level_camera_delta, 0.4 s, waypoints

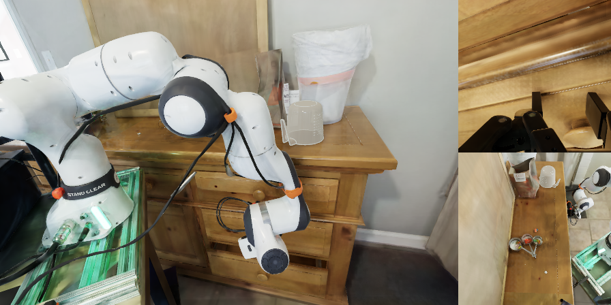R 47 680 659, -2 51 86, 88 42 -23, 41. Camera 349, -5 46 89, 99 11 0

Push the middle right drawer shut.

R489485464500500500530
